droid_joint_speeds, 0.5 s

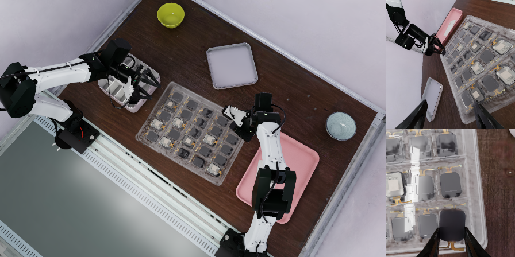R joints 31 122 93 -50 -19 -58, 357 -126 43, -2 37 -93, 100 1 -2, 33. L joints -15 75 38 -10 54 96, 256 190 154, 18 -89 -42, -62 23 -75, 64. Camera -17 -179 1175, 23 16 -96, 58 -81 0

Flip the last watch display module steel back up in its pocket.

[-0.02, 0.03, 0.06, -0.10, -0.47, 0.45, 0.75, 0.00, 0.00, 0.00, 0.00, 0.00, 0.00, 0.32]
